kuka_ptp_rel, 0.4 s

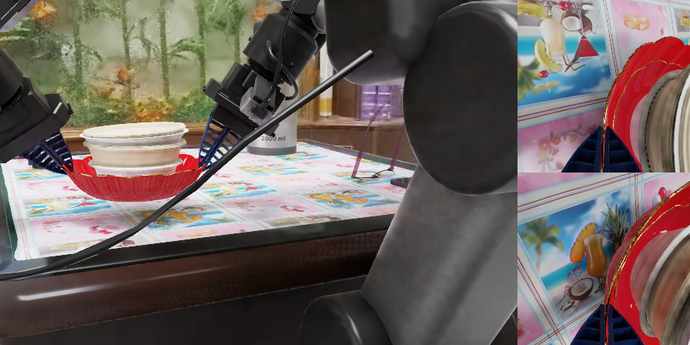R joints -81 -31 99 -99 140 -34 38, 339 110 78, 20 52 -83, 17 81 55, 2. L joints -5 44 6 -83 -96 -69 -69, 381 306 76, 39 -57 -72, -17 -81 56, 2. Camera -490 409 222, 89 -42 -18, -42 -91 0

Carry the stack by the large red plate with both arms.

R: PTP_REL {A1 1.36, A2 -0.48, A3 -1.94, A4 -0.62, A5 -0.78, A6 -1.51, A7 -2.24}
R: GRIP(0.0)
L: PTP_REL {A1 0.22, A2 0.23, A3 0.13, A4 -0.70, A5 0.04, A6 -0.14, A7 -0.60}
L: GRIP(0.0)
